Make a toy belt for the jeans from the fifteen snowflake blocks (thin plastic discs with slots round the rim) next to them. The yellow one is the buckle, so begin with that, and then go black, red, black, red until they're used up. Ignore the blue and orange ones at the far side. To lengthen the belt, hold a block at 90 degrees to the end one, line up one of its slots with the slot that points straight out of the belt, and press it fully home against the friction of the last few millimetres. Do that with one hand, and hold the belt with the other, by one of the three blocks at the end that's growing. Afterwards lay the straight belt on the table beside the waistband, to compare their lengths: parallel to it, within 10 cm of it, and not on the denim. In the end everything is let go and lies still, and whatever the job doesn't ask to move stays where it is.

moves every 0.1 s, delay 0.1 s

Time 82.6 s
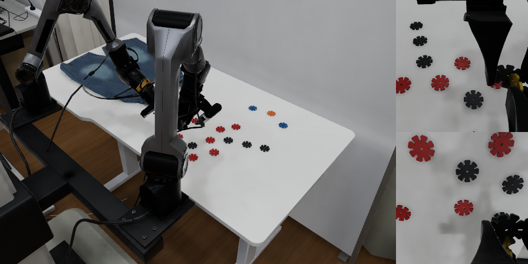C541 R488675458482598511438498422031 L482674462568550447439500421002

R483484523508501504490 L511484485497503494499
R484484523508501504490 L511484485497503494499
R484484523508502504490 L511484485497503494499
R484484523508502504490 L511484484497503494499
R484484523508502504490 L511484484497503494499
R484484523508502504490 L511484484497503494499
R494491511504501501490 L506491492498501496499
R504499498500500499490 L502497499498500499499
R504499497500500499490 L502498498
R504499496500500498490 L501499498498499500499
R504498496500500498520 L501498498
R504498497500500499520 L501498498
R515491488500500499516 L496501508496497502499
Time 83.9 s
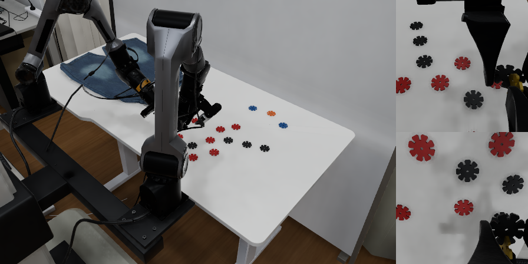C541 R487675458482598512439498421041 L482674462568550447439499421002

R529484478 L490504519493494504499
R530495484498487496500 L479507534488490507499
R525511492496474492500 L469510543485487510499
R506525515496458488500 L459509547480484512499
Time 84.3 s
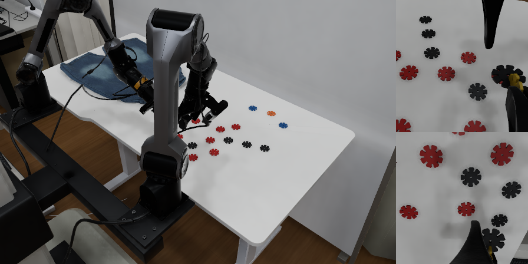C541 R492671456482598512443500418050 L479674469571548449446491416002

R491532534496448485500 L453506547476482512499
R479536541496447485500 L452500540475481510499
R476538539497451485500 L454496533475482509499
R486537523498467489500 L464494522479486506499
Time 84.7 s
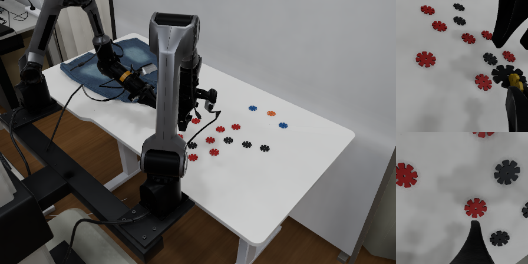C541 R486682468492600502495502400050 L466676485577545454468464412002

R497535511499481493500 L472494514483489504499
R506523503499492496500 L482495505490494502499
R510512502500496497500 L489497500494498502499
R511504501501498498500 L494498497497500501499
